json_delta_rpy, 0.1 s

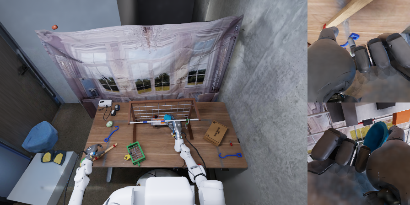R 687 -66 149, 76 54 -37, -64 50 -58, 59, tips -58 -135 232, -57 -212 233, -17 -147 130, 6 -146 128, 25 -145 122. L 419 523 79, 17 -20 -96, 78 62 1, 29, tips -79 146 218, -79 184 219, -37 148 124, -17 150 124, 3 154 118. Camera -89 39 1346, 63 2 -77, 0 -100 -3

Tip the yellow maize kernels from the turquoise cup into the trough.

{"right": {"position": {"x": 0.1, "y": 0.2, "z": 0.4}, "grip": 0.18}, "left": {"grip": 0.34}}
